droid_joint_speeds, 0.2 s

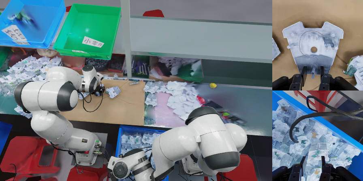R joints 58 16 44 -138 -21 147 -3, -120 91 67, 0 0 -100, 85 53 0, 35. L joints -6 8 5 -152 1 153 -18, 389 382 27, -11 2 -99, 27 -96 -5, 32. Camera -49 31 1155, 40 3 -91, 8 -100 0

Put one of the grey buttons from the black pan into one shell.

[0.00, 0.00, 0.00, 0.00, 0.00, 0.00, 0.00, 0.61, 0.00, -0.21, 0.02, -0.03, 0.03, -0.18, -0.01, 0.62]
